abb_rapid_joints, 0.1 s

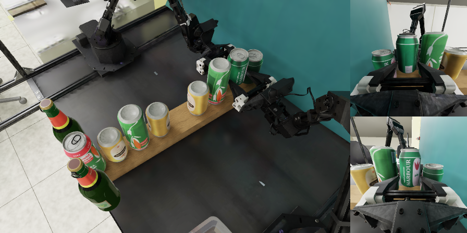R joints -41 34 33 -37 -79 14, 235 -10 118, 8 99 13, 100 -8 0, 62. L joints 48 35 31 53 -83 -18, 239 34 119, -8 -99 14, -100 8 -1, 63. Camera -245 -313 699, 32 45 -83, 79 -62 -3
T_ROB_R: MoveAbsJ [-40.9,33.9,32.8,-36.5,-78.6,14.1], vmax, fine, tool0;
T_ROB_R: g_MoveTo 62.3;
T_ROB_L: MoveAbsJ [47.9,35.0,31.3,53.0,-83.3,-18.1], vmax, fine, tool0;
T_ROB_L: g_MoveTo 63.1;

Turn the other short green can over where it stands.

T_ROB_R: MoveAbsJ [-41.5,39.8,32.0,-36.5,-83.2,11.3], vmax, fine, tool0;
T_ROB_R: g_MoveTo 49.5;
T_ROB_L: MoveAbsJ [48.5,41.2,29.6,53.6,-86.6,-14.7], vmax, fine, tool0;
T_ROB_L: g_MoveTo 50.1;
